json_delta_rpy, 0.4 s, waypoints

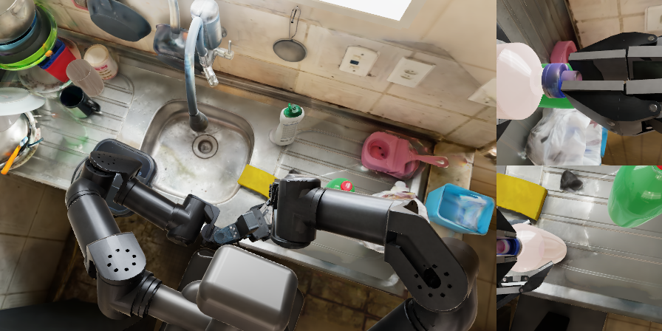R 299 -26 226, -1 -1 -100, -97 -26 1, 16. L 301 -31 133, 69 -68 -26, -70 -71 0, 59. Camera 124 5 1201, 24 10 -96, 38 -93 -1

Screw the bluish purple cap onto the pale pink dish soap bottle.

{"right": {"position": {"x": 0.4, "y": 0.4, "z": -0.7}, "rotation": {"roll": 0.2, "pitch": 0.1, "yaw": 0.0}, "grip": 0.00}, "left": {"position": {"x": 0.1, "y": -0.4, "z": 0.5}, "rotation": {"roll": -0.1, "pitch": 0.6, "yaw": 0.3}, "grip": 0.18}}
